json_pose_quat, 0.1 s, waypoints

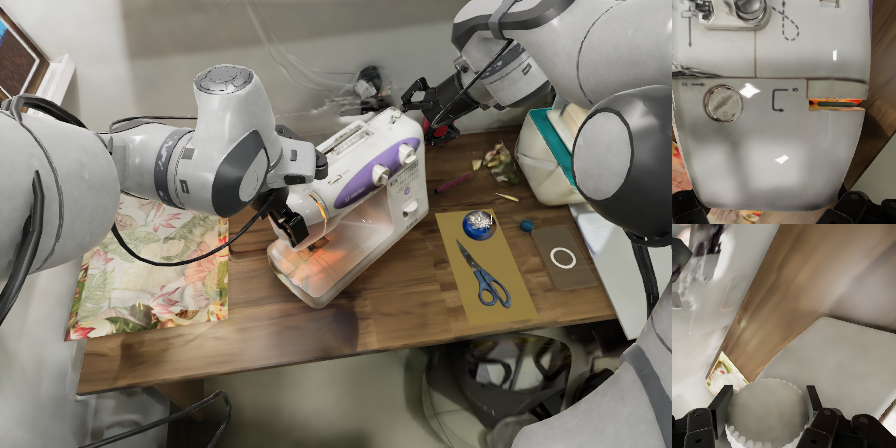R 685 -227 223, 21 60 -77, -65 -50 -57, 63. L 460 56 212, 6 -9 -99, -79 -61 0, 85. Camera -7 2 867, 58 -6 -81, -12 -99 -1
{"right": {"position": [0.685, -0.227, 0.223], "rotation": [0.338, -0.866, 0.368, 0.023], "gripper": 0.063}, "left": {"position": [0.460, 0.056, 0.212], "rotation": [0.024, 0.897, -0.439, 0.047], "gripper": 0.085}}

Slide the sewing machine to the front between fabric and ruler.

{"right": {"position": [0.661, -0.223, 0.249], "rotation": [0.349, -0.863, 0.364, 0.032], "gripper": 0.023}, "left": {"position": [0.483, 0.067, 0.232], "rotation": [0.021, 0.895, -0.441, 0.071], "gripper": 0.045}}
